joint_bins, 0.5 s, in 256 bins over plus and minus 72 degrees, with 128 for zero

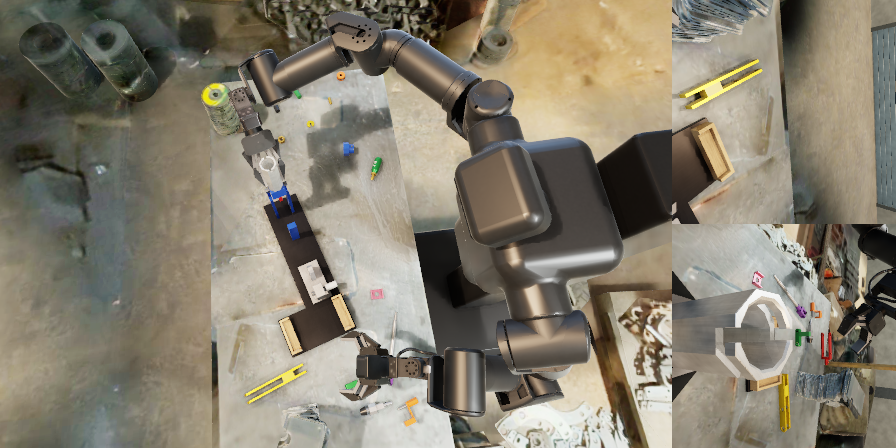R joints 99 -126 -80 -62 -61 -23 86, 470 -248 251, -25 83 -50, 96 29 0, 38. L joints 20 12 10 -160 23 80 4, 360 224 197, 81 -13 -58, -16 -99 0, 107. Camera 364 209 1220, -4 -31 -95, -99 12 0

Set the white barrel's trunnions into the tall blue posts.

131 126 128 131 128 125 128 0 128 128 128 128 128 128 128 255
